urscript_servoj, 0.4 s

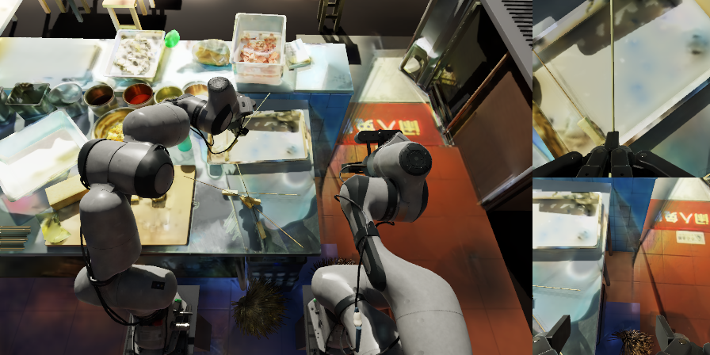R joints -1 -64 -9 -164 -7 128 -7, 350 -356 397, 48 0 -88, 4 -100 3, 89. L joints -5 26 -17 -107 9 144 6, 647 56 177, 19 -11 -97, -55 -84 -1, 2. Camera -184 -33 1255, 50 -2 -86, 0 -100 3
servoj([-0.0145, -1.1190, -0.1587, -2.8569, -0.1166, 2.2360, -0.1202]) # right
rq_move(2) # right
servoj([-0.0814, 0.4527, -0.3000, -1.8654, 0.1578, 2.5105, 0.1113]) # left
rq_move(249) # left

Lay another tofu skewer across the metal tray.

servoj([-0.2099, 0.6009, -0.1673, -1.6687, 0.1836, 2.4416, -0.2710]) # left
rq_move(250) # left
